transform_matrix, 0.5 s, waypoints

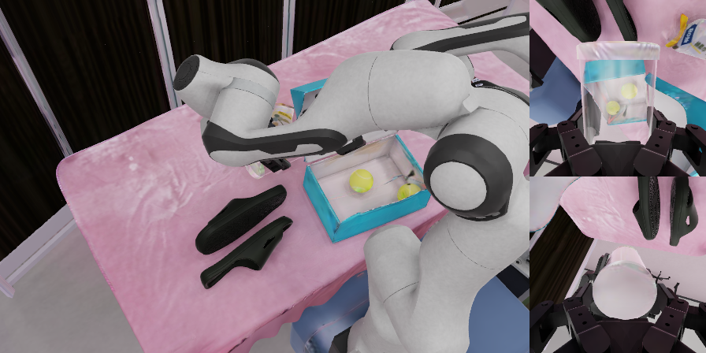R 387 202 340, 32 79 -52, -93 17 -32, 74. L 410 264 290, -17 -51 -84, 94 -35 2, 68. Camera -154 637 1213, 48 -28 -84, -51 -86 0
right matrix: 0.165 -0.933 0.321 0.387 -0.584 0.171 0.794 0.202 -0.795 -0.318 -0.516 0.340; gripper: 0.074
left matrix: 0.304 0.937 -0.173 0.410 0.788 -0.349 -0.508 0.264 -0.536 0.018 -0.844 0.290; gripper: 0.068

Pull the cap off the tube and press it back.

right matrix: 0.151 -0.941 0.302 0.387 -0.587 0.161 0.794 0.202 -0.795 -0.297 -0.528 0.334; gripper: 0.085
left matrix: 0.297 0.935 -0.191 0.408 0.784 -0.353 -0.511 0.257 -0.545 0.002 -0.838 0.288; gripper: 0.028
